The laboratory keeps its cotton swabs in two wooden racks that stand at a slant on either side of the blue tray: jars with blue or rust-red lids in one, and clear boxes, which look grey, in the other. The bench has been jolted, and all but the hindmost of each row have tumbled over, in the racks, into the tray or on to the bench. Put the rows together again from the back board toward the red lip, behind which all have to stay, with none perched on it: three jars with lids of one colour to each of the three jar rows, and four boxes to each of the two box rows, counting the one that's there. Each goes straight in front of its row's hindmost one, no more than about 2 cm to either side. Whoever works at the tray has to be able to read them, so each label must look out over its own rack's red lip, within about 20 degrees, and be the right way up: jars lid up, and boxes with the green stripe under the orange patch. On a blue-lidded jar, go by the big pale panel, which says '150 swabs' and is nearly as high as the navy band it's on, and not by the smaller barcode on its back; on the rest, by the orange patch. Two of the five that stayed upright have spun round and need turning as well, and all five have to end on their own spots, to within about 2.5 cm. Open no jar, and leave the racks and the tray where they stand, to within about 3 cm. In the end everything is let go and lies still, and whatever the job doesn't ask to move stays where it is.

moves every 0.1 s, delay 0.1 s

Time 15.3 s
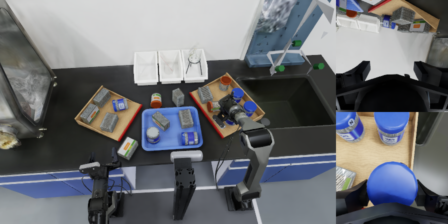C556 R589740397536591521553498415069 L428713340489510599403519487085

R502520499
R502517499
R502514499
R502510499
R502506499
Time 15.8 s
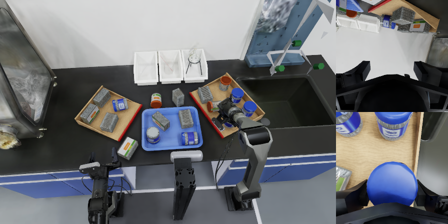C556 R589745397535591521554499416069 L428713340489510599403519487085

R502504498
R502504498
R502504498500502501516
R502504498500502501516
R502504498500502501511
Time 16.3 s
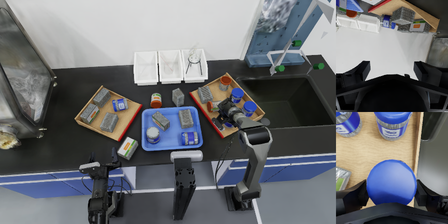C556 R589746397535591521553499415082 L428713340489510599403519487085

R501504498
R500502499
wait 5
R496492498
R493484496
R489472493
